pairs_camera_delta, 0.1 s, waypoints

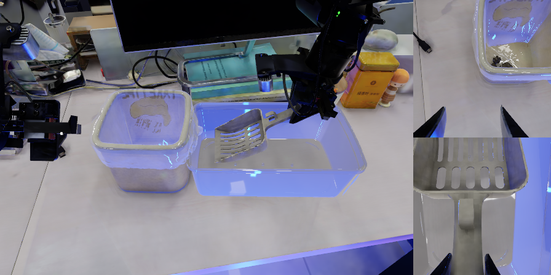R 156 -45 490, -22 65 73, 4 -74 67, 21. L -206 -5 339, 4 3 100, 100 2 -4, 45. Camera 473, -2 -70 -71

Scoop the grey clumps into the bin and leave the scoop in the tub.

R: position x=+16 y=+66 z=+64 rotation rx=-1.0 ry=+1.7 rz=-1.2 grip=-21 | L: position x=+0 y=+0 z=+0 rotation rx=-0.8 ry=-0.3 rz=-0.3 grip=+1
